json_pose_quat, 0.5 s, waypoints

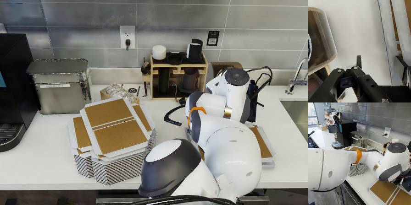R 703 -480 84, 50 -12 -86, -84 19 -51, 55. Camera -106 -212 777, 79 1 -62, 3 -100 2
{"arm": {"position": [0.703, -0.480, 0.084], "rotation": [0.162, -0.601, 0.755, -0.209], "gripper": 0.055}}

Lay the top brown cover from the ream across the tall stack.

{"arm": {"position": [0.676, -0.476, 0.086], "rotation": [0.161, -0.597, 0.759, -0.204]}}
